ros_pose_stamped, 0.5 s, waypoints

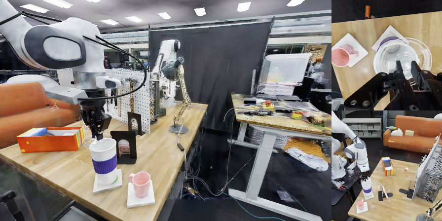R 407 -60 208, -1 2 -100, 2 100 2, 22. Camera 143 -470 444, 84 45 -31, 48 -88 3
pose: {position: {x: 0.4068, y: -0.0602, z: 0.2077}, orientation: {x: -0.010, y: -1.000, z: -0.011, w: 0.006}}
gripper: {position: 0.0220}

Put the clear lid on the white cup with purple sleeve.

pose: {position: {x: 0.4149, y: -0.0726, z: 0.2071}, orientation: {x: 0.002, y: -1.000, z: 0.004, w: 0.000}}
gripper: {position: 0.0000}
